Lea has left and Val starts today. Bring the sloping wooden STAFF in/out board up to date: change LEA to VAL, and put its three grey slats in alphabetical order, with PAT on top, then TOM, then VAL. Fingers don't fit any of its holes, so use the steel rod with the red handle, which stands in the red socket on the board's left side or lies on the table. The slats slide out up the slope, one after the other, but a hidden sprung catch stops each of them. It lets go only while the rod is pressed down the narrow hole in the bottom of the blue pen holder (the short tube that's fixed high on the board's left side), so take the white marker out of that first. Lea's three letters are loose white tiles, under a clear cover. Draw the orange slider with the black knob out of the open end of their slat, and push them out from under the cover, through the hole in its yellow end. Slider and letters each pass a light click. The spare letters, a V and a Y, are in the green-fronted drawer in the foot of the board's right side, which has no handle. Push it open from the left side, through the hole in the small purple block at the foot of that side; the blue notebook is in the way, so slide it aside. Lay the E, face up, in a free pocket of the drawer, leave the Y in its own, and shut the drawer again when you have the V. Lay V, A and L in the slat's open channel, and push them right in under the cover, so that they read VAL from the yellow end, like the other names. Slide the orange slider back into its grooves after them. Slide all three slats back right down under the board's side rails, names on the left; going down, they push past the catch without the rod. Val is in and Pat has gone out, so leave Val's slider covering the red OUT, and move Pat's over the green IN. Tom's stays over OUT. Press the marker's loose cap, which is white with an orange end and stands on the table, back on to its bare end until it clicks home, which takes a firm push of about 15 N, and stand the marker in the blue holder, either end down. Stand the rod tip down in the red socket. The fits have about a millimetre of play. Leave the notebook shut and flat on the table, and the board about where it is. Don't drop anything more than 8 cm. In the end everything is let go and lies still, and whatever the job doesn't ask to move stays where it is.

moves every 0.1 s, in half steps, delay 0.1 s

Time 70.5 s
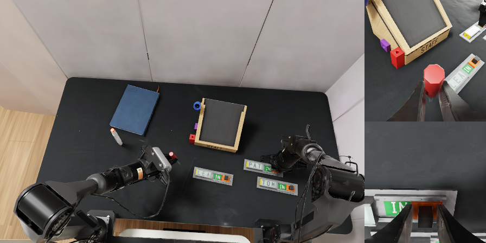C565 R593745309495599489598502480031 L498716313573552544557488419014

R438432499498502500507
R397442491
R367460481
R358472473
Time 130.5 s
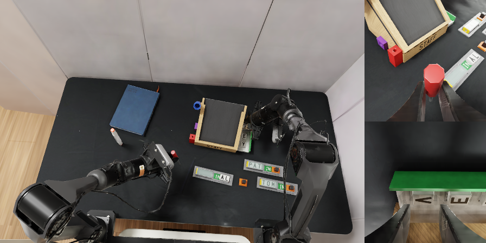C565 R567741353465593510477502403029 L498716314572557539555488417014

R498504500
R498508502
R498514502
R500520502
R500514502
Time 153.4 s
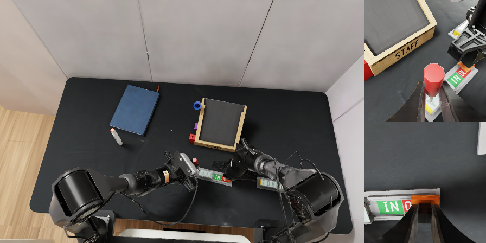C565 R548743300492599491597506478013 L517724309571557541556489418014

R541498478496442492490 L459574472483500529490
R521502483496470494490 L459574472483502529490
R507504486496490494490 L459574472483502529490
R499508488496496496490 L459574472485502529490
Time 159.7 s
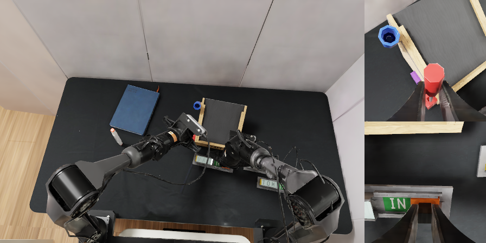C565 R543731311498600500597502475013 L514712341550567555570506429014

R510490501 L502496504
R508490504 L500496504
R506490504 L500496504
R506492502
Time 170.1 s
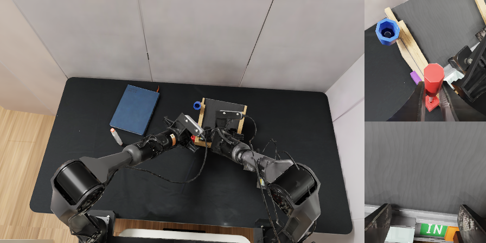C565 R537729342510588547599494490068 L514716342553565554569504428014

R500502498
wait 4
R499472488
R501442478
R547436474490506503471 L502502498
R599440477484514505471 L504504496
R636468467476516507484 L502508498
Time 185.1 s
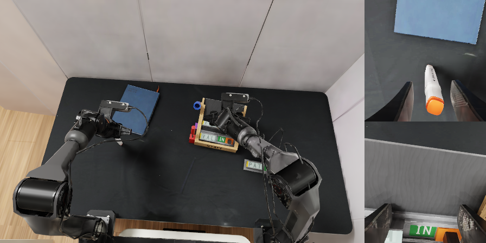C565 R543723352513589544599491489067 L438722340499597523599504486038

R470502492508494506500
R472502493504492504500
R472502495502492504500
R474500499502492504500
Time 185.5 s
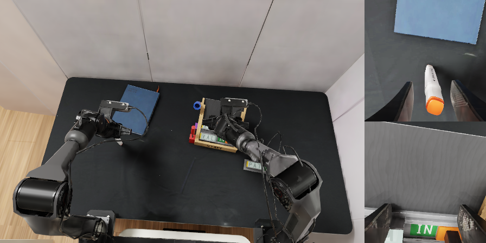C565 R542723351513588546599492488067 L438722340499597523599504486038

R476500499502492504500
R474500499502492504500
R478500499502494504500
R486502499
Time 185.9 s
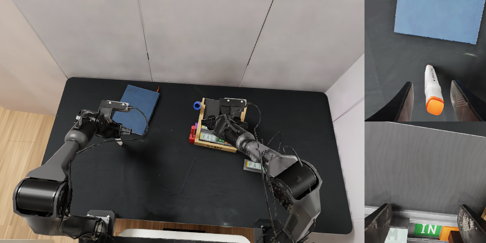C565 R540722351511588547599493490067 L438722340499597523599504486038

R492502498
R496502498
hold
hold
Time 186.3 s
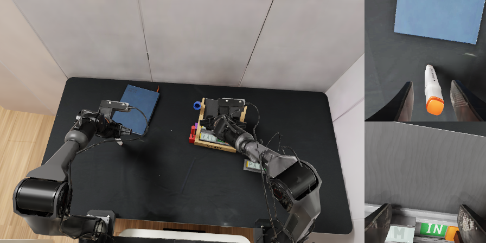C565 R539722351510587548599494491067 L438722340499597523599504486038

R501472488 L500500500500500500462
R503442478498500500500 L500500500500500500462
R553440475492508498471 L506470500502504498478
R607446480490516501471 L510440499504506498484
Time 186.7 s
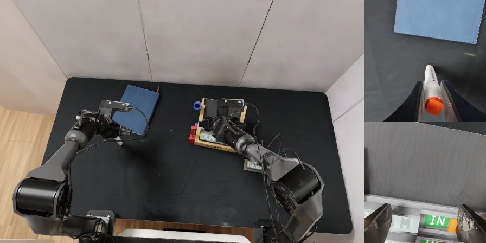C565 R538718348508588546600494494055 L438722339499597523599504486017

R645470478484522501484 L538432504520526493484
R663490470480522501500 L569434510535542488484
R654514452472518505500 L593446511545556486490
R643530439468514508500 L607452511549560485490
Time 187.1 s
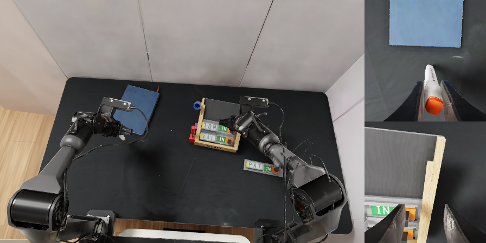C565 R565717342511594533598494483039 L448712341511592538593503464017

R622554422461510512500 L613450508554560489490
R606572410455506514500 L616448506556560491490
R589576399455504518500 L620442504558558495490
R581576392455504518500 L622438502560556497490
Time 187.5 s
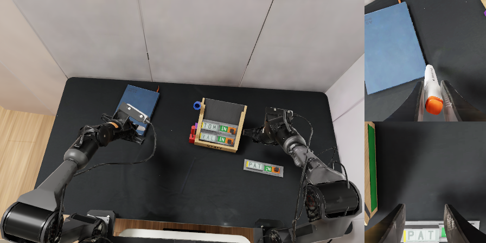C565 R582728327504599510598498481039 L468705341532577555575515436017

R569562394461504516500 L626434497560552503490
R561548401467504516500 L628432495562550507490
R546528424477504511500 L634424489563544511490
R533518442482504509500 L635422483563542515490
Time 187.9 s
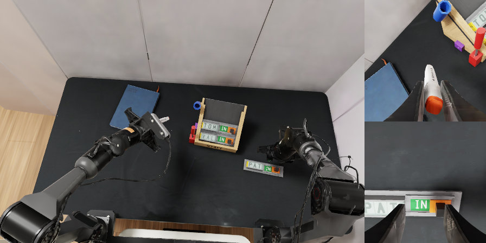C565 R591736313498600494598501481039 L487696340546561565555538426017

R518508467490506507500 L621436486553534515490
R511502483494504504500 L610448492545528514490
R508498494496504502500 L571478510528514509490
R506496496 L537504524514504501490
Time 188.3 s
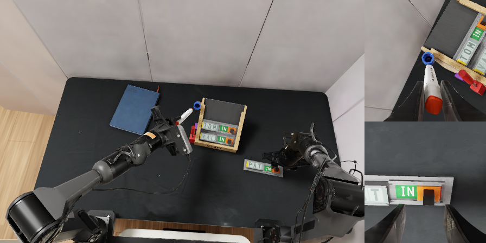C565 R593737309496599490598502481039 L505690338553548570537561430017

R506496496 L515508521506500498490
R506496498 L509496514504500496490
R504498500 L504488508502498494490
R502498502 L502486506502498494490
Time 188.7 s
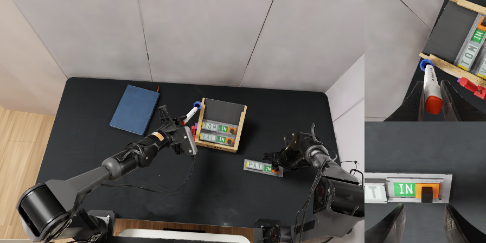C565 R593737308495599489598503480039 L507693340553548570535563431017

R502498504 L502486506502498494490
L502486506
L502488504
L502490504
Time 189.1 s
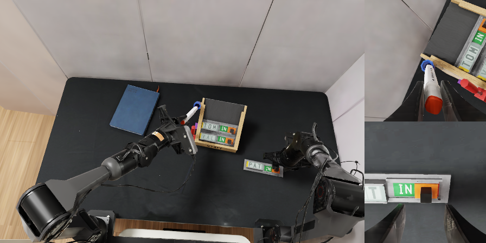C565 R593736309495599489598503479039 L507692340554547570536562431017

L502492502
L502494502
hold
hold
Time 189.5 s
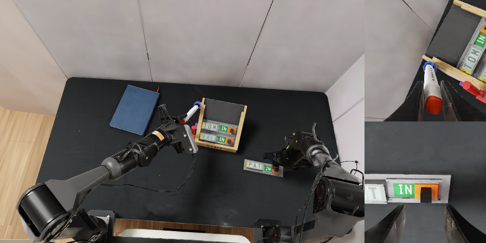C565 R593737309495599489598503479039 L507691341554546571537562431017

hold
hold
R502520500500500500484 L502508506
R504538502502500500484 L505518514
R504550502502500498492 L503520512
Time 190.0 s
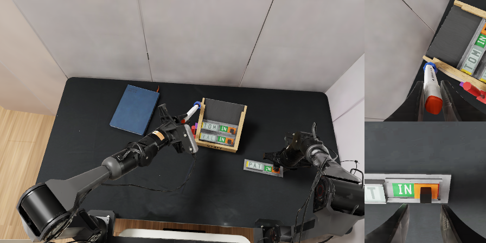C565 R594739308495599487598503479024 L508692341554546571537562431017

R502554502 L498518506
R502536502 L496514500
R502518502 L494514498
R502506502 L496516500
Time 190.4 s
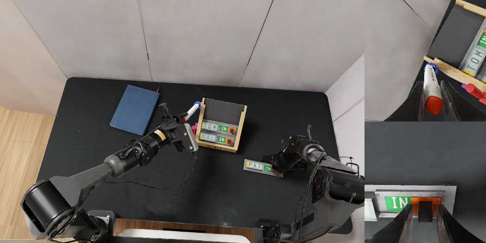C565 R593745308494599488598503479024 L508693343554545571538563432017

R502504500 L500516504
R502504500 L500514504
L500510502
L500508502
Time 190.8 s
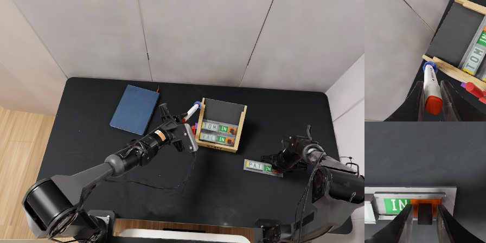C565 R594745308495599489598503478024 L508694343554545571537563431017

L500506502
L498506502
L498506500
L498506500
L498504500
L498504500
L498504500
L498504500
L498504500
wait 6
R500500500500500500477 L504500504501510516490
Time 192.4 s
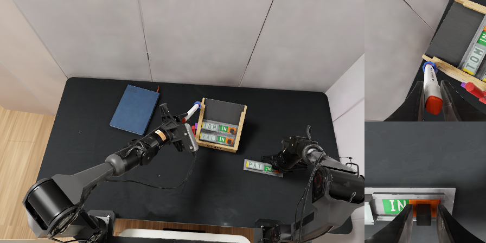C565 R594745308495599489598502479019 L508694343554546571537563431017

R500500500500500500477 L508496506502520530490
R500468502500500500488 L510494507500526540490
R498438504502500500488 L512492507500528544490
R501396528514500495488 L514490505500528544490
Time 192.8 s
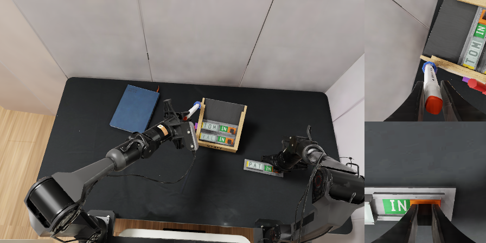C565 R594741309496599490598502479013 L509694344553556564514568428017

R505368550523500489490 L518492503502528544490
R496364578533502484490 L518492503500524542490
R487370593539502482490 L518494505500522540490
R468388608541504484490 L520496505500520538490
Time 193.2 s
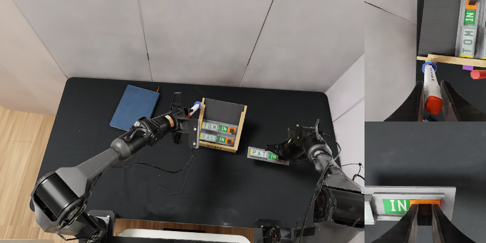C565 R593721322504600508598498478013 L511693346547568557490568427017

R454402615541504486490 L520498505498518536490
R434416616538502490490 L520500507498514532490
R420426612536502492490 L520500509497512528490
R405438603530502492490 L518504509497510522490
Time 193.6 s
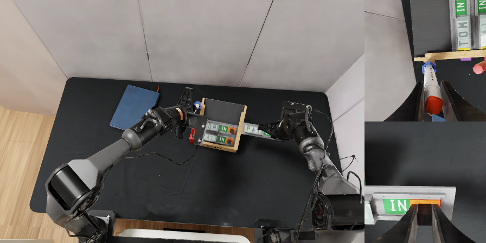C565 R583710338510596525597496478013 L514695348539575553476564427017

R395446596528502493490 L516502507497508518490
R386446582526504493490 L512498501499506512490
R379446568524506491490 L508494496500506508490
R399462553520506493490 L506496494500506504490
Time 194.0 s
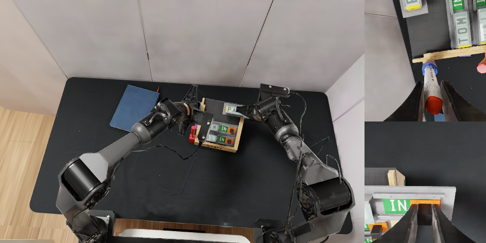C565 R561702354515590540597494477013 L515696349535579551470560426017

R422480546516506493490 L506496494
R462504538510506495490 L506496494
R494520532506506498490 L506496496
R505512522 L504496496
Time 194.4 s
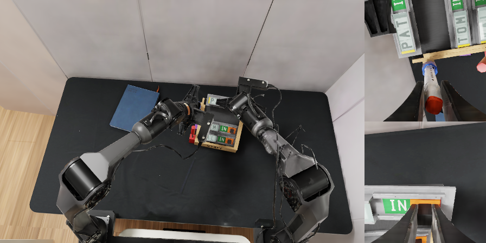C565 R554705358519588543596492475013 L515696349534579550469560427017

R503498516 L504496496
R503488512 L504496496
R501486510 L502496498
R501486510 L500496498
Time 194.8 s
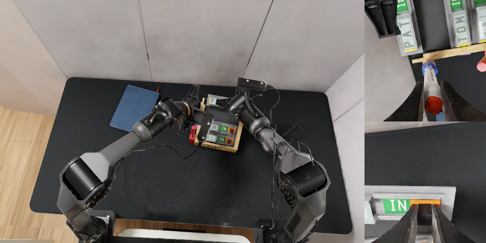C565 R554706359519588543596492474013 L515696349534579550468560427017

R501486510
R500488508
R500490506
R500492504
R500494502
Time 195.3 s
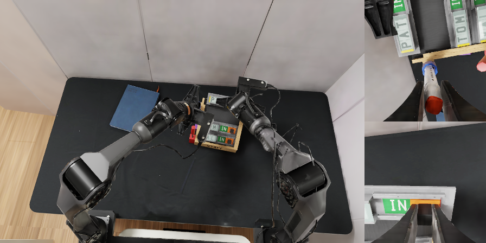C565 R554705360519588544596493474013 L515696349534579550468560427017

R500494502
hold
hold
hold
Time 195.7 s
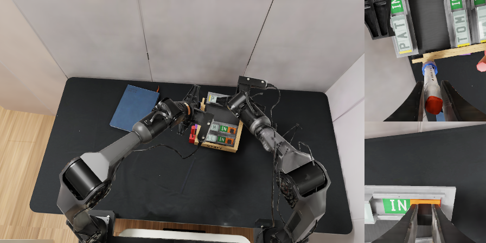C565 R554705361519588545596493474014 L515696349534579550468560427017

hold
R500506502498498498490 L502498500500500500528
R498512508 L502498500500500500528
R496514508 L497474482500498500521
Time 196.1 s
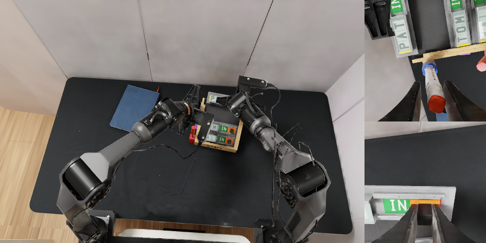C565 R554704361518587545596493474014 L515695349534579550468560427041

R494516506 L492450466
R484518507498496500490 L468444468493486490500
R474516507498496502490 L447448479487474483500
R482520509500494506490 L427470488477462473500
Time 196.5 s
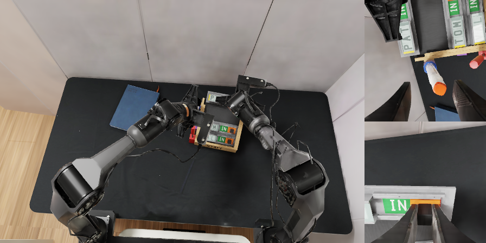C565 R554706362518587545596493474014 L512685344536578551474561425043

R492522508501492510490 L416488494468452468500
R496528508499490512490 L413502492464448464500
R498530506499488512490 L417508488462448462500
R490524503498492508490 L423514484462448460500
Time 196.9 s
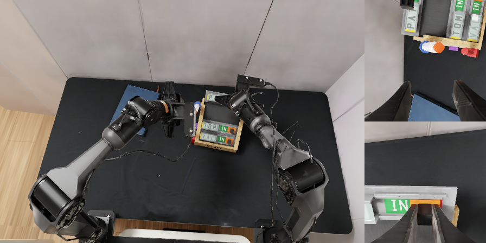C565 R553708365512588547598499478014 L498682342538580547507548413043

R482516499498496504490 L427516484464448460500
R474514495 L429516484466448460500
R468514496 L431516486466446460500
R460516496 L439514489470450463500
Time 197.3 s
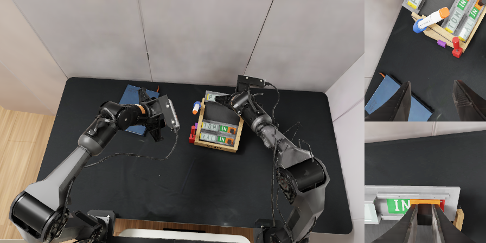C565 R551709365509587548598501479014 L486684338542580543541525412043

R460514496 L445514491474456467500
R472516491 L460510494481466475500
R485518485496498498490 L468510498485474481500
R493518486 L482508501491484488500
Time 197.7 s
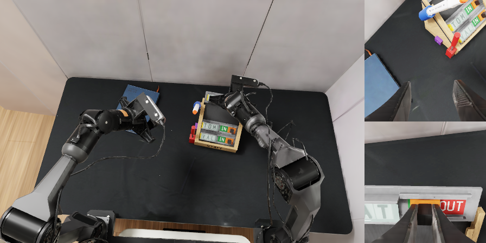C565 R546709365508587548598502480014 L479685336545579542560508421043

R495518488 L490508503496490494500
R494512492 L496506504498494498500
R494510494 L496506506
R494510492 L496506506
